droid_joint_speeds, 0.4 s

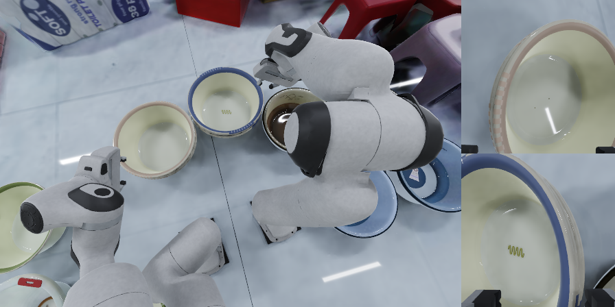R joints -24 5 -2 -128 35 123 13, 492 -337 238, 14 47 -87, -24 -84 -49, 53. L joints 21 -41 9 -168 -31 139 38, 327 304 292, 43 -27 -86, 73 -47 50, 77. Camera 75 -2 926, 26 -10 -96, -38 -93 0

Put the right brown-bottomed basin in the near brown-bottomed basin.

[0.00, 0.00, 0.00, 0.00, 0.00, 0.00, 0.00, 0.32, 0.00, 0.00, 0.00, 0.00, 0.00, -0.01, 0.00, 0.00]
